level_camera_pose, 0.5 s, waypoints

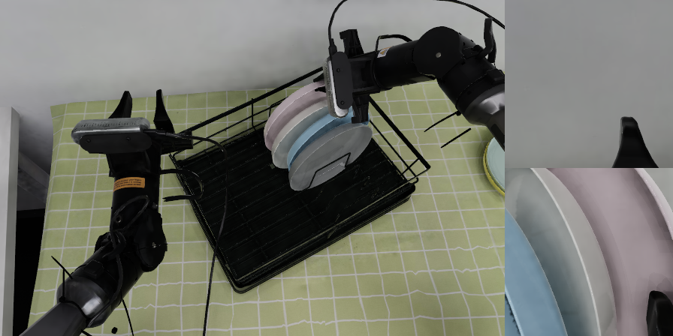R 122 526 409, -56 74 38, -17 -55 82, 10. L -158 451 320, -6 1 100, 100 2 6, 40. Camera 732, 0 91 42, 100 0 0
R530632352444574538483445582010 L460613330494501600600502506040

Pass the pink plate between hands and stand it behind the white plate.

R531636352444573539483444581000 L460613330494501600600502506039
